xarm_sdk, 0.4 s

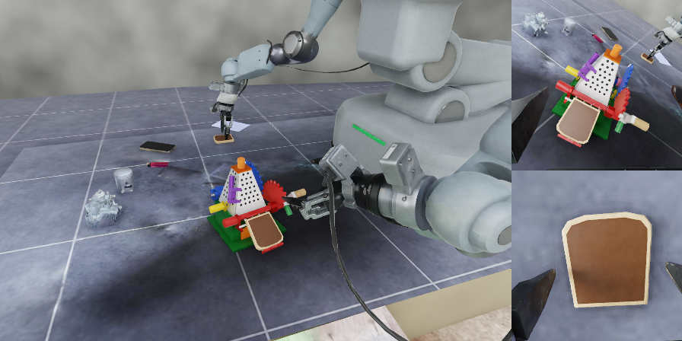R 349 -605 19, 17 0 -99, -5 -100 -1, 96. L 396 264 275, 36 -89 -27, -80 -45 41, 101. Camera 642 747 584, -28 -83 -48, -95 31 0
right.set_servo_cartesian([349.0, -605.1, 19.3, -179.6, -9.5, -2.8])
right.set_gripper_position(803)
left.set_servo_cartesian([396.4, 263.9, 275.0, 123.7, -60.6, -8.2])
left.set_gripper_position(850)

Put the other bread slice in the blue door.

right.set_servo_cartesian([350.2, -604.7, 10.0, -179.6, -9.5, -2.8])
right.set_gripper_position(774)
left.set_servo_cartesian([396.3, 263.7, 274.9, 123.8, -60.7, -8.3])
